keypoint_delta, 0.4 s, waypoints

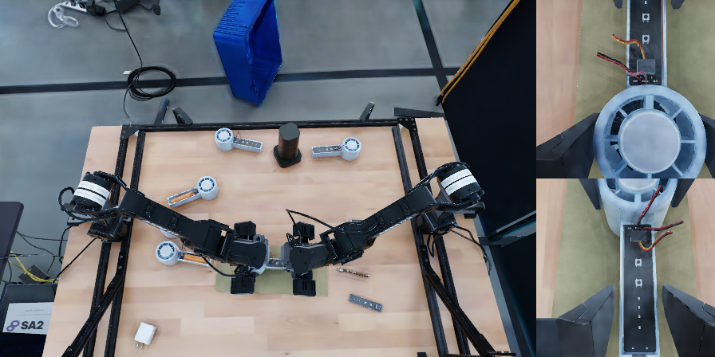R 50 982 201, -57 82 2, 3 0 100, 31. L -39 992 204, 44 90 -1, -1 0 -100, 59. Camera 1035, 0 91 42, 100 0 0

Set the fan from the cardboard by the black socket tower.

R495494489500500495500500504 L500500500500500516500500484
